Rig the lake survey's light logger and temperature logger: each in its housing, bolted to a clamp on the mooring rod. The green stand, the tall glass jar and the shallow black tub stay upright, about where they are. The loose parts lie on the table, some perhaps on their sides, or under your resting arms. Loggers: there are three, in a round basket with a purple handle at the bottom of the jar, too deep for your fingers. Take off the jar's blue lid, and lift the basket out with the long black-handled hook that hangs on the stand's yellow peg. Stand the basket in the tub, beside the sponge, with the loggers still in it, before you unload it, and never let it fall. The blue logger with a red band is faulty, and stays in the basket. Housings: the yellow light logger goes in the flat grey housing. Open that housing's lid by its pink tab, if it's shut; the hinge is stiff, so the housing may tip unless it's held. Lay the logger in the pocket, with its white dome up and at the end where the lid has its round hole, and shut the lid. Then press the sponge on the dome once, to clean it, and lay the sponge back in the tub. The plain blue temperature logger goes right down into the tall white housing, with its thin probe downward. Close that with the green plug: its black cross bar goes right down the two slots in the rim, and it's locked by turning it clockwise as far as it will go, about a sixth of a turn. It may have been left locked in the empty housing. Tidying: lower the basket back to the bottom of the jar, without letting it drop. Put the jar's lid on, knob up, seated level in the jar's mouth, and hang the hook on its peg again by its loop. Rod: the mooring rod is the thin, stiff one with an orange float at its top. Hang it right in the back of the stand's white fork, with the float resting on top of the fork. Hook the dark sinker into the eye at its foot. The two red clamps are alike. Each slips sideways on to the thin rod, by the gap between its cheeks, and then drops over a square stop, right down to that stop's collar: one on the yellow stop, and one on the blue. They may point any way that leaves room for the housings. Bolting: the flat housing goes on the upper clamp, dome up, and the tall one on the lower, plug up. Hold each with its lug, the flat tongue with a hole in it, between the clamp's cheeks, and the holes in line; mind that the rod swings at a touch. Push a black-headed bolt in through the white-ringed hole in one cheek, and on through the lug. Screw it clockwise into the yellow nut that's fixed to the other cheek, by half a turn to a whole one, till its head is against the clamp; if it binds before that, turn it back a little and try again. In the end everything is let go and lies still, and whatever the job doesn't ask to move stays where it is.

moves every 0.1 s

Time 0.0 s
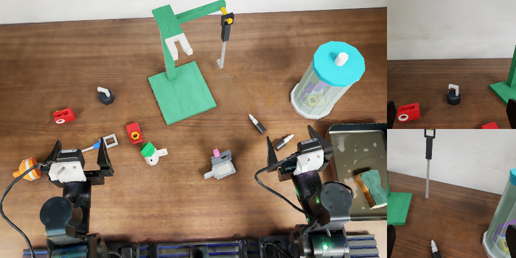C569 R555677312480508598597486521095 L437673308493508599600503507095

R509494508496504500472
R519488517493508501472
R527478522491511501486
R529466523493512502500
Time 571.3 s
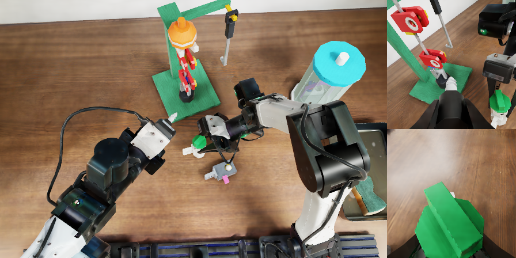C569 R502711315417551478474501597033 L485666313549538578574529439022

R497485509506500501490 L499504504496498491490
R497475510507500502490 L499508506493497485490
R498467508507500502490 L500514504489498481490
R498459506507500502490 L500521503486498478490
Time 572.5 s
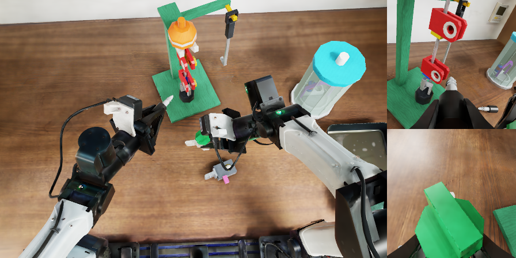C569 R505689312420560502492486599033 L481667324558523579581468450022

R509494503500527493490 L502527499481503476490
R510499505498528494490 L502525499481504476490
R510501507497529496490 L502527499480505476490
R509501509498530498490 L502527498479506476490
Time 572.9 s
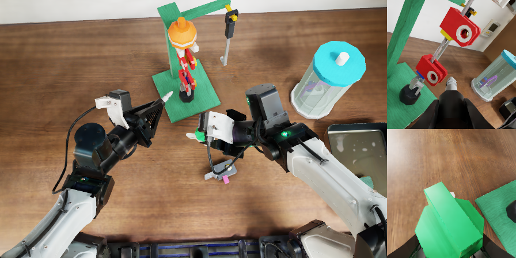C569 R506686314425562523515482597033 L479669328562517576569443456022

R509501510498530500490 L503527497479507476490
R509502511498530501490 L503526497478507476490
R509503513498531503490 L503525497478508476490
R509503514498531504490 L502524497478508476490
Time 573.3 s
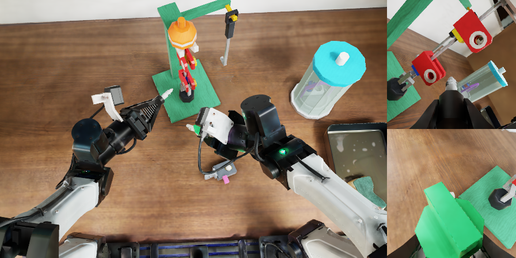C569 R505685318432560542539482590033 L478672332568512572552423463022

R510503514497531505490 L502524498477509477490
R510502515498531506490 L502523498476510477490
R510501515498531507490 L503519499477511478490
R511501515498531508490 L503514501479512478490
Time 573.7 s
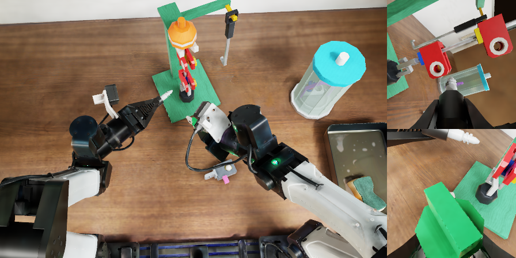C569 R504684321440556557561486578033 L477678335574509566531407478022

R512501516498532508490 L503512502479512479490
R512503516497532508490 L503513502478513480490
R512506516496532507490 L503512501477513480490
R512505517497532507490 L502512501477514481490
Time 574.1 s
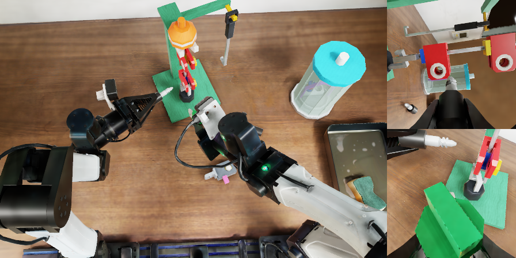C569 R504686324452555568579494561033 L476681339581504558510401493022

R511499518499531507490 L502513501476514482490
R510492519501529507490 L502513501476515483490
R507487522503523506490 L502511499479514486490
R506487523504516505490 L503510497482512490490
